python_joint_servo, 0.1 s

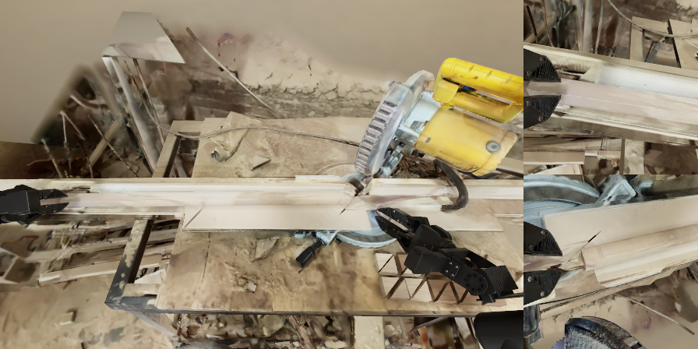R joints -32 -39 30 -91 18 -10 41, 598 -81 160, 55 71 -44, 59 3 80, 18. L joints 64 44 73 -95 -4 -10 -53, 230 727 163, 63 16 -76, -62 -49 -62, 17. Camera 131 48 749, 57 29 -77, 45 -89 0
right.servo_j([-0.550, -0.676, 0.531, -1.593, 0.312, -0.181, 0.721])
right.gripper.move(0.018)
left.servo_j([1.109, 0.769, 1.282, -1.664, -0.067, -0.169, -0.920])
left.gripper.move(0.017)

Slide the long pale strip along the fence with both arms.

right.servo_j([-0.677, -0.611, 0.604, -1.436, 0.371, -0.288, 0.744])
right.gripper.move(0.007)
left.servo_j([1.125, 0.812, 1.282, -1.556, -0.132, -0.248, -0.885])
left.gripper.move(0.007)
